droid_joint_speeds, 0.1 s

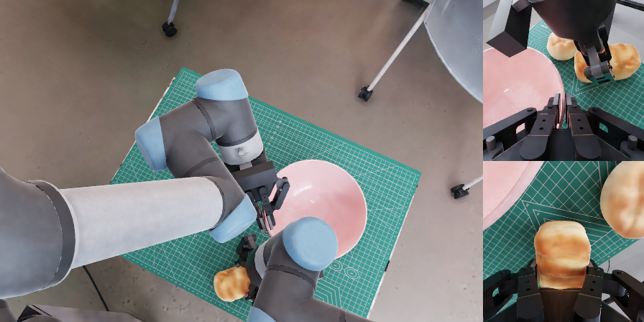R joints -173 -77 140 -141 -75 50, 299 -14 41, -24 24 -94, -71 -71 0, 46. L joints -208 -64 120 -138 -131 116, 411 -1 91, -40 -53 -75, -67 73 -16, 6. Camera 224 -47 951, 30 16 -94, 47 -88 0

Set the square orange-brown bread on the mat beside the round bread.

[0.00, 0.08, -0.01, -0.05, 0.00, 0.00, 0.11, 0.00, 0.00, 0.00, 0.00, 0.00, 0.00, 1.00]
